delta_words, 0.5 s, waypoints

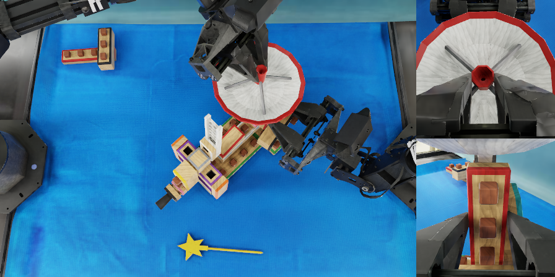R 113 647 255, -80 1 60, 60 -1 80, 31. L 72 536 281, 56 72 -42, -60 1 -80, 18. Camera 791, -2 95 30, 100 2 0

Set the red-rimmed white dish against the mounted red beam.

R right 0 tipaway 0 close 31 L right 3 up 1 near 2 tipaway 0 close 18
